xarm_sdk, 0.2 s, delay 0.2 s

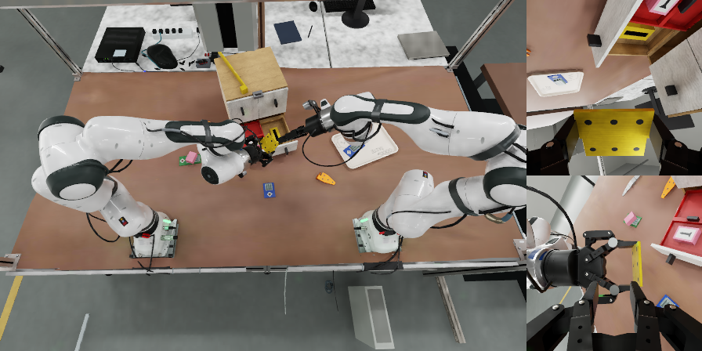R 265 -75 344, -6 84 -55, 56 -42 -71, 40. L 284 -12 264, 64 -54 -55, 73 64 24, 72. Camera -274 -8 1192, 41 1 -91, -1 -100 -2
right.set_servo_cartesian([265.4, -75.3, 344.0, -127.5, -26.1, 22.9])
right.set_gripper_position(382)
left.set_servo_cartesian([284.4, -12.1, 263.9, 156.4, 53.5, 111.6])
left.set_gripper_position(700)

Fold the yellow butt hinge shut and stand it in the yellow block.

right.set_servo_cartesian([263.6, -78.4, 346.3, -127.2, -26.2, 22.9])
right.set_gripper_position(386)
left.set_servo_cartesian([281.8, -29.1, 261.8, 157.2, 53.8, 110.1])
left.set_gripper_position(312)
